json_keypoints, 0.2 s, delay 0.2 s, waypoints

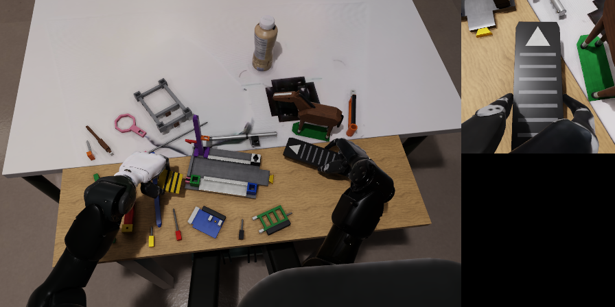R 497 -211 41, 22 45 -86, 90 -44 0, 58, tips -1 80 174, -2 152 179, -14 100 120, -32 100 119, -50 102 118. L 453 201 70, -6 -25 -97, 98 -22 0, 51, tips -2 90 167, -6 153 175, 7 102 116, 26 106 115, 44 111 111. Camera 117 64 872, 44 -3 -90, -8 -100 0
{"right": {"points": [470.7, -265.4, 144.3, 462.1, -193.7, 40.8, 532.1, -228.2, 40.5], "thumb": [-0.6, 79.5, 174.0], "index": [-1.8, 151.6, 179.2], "middle": [-14.3, 100.1, 119.8], "ring": [-32.0, 99.9, 119.5], "little": [-50.3, 102.4, 118.4]}, "left": {"points": [459.6, 231.6, 185.9, 487.5, 193.4, 70.1, 418.3, 208.9, 70.0], "thumb": [-1.6, 90.0, 167.4], "index": [-6.0, 153.2, 174.9], "middle": [7.3, 102.1, 116.0], "ring": [26.2, 106.3, 114.8], "little": [44.2, 110.9, 111.4]}}

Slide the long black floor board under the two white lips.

{"right": {"points": [460.7, -261.4, 134.2, 470.2, -199.2, 30.7, 500.6, -212.8, 30.6], "index": [-1.8, 151.2, 179.2], "ring": [-32.0, 100.0, 119.4]}, "left": {"points": [459.5, 231.4, 186.2, 464.8, 197.8, 70.5, 442.1, 202.9, 70.4], "thumb": [-1.5, 89.9, 167.4], "index": [-5.9, 153.0, 175.0]}}
